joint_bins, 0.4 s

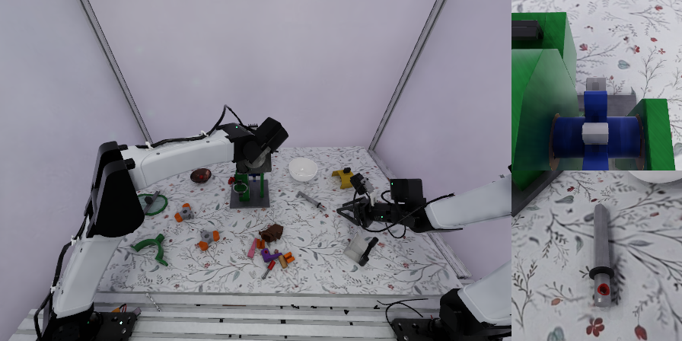R joints 2 93 27 24 -41 -15, 329 -278 59, 51 68 -53, 66 -70 -27, 44. L joints -52 131 124 -52 -35 -45, 419 25 181, 69 3 -72, 5 -100 0, 10. Camera -74 2 598, 74 3 -67, 2 -100 -2

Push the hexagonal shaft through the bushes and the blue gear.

128 128 128 128 128 128 121 129 118 111 143 133 132 0
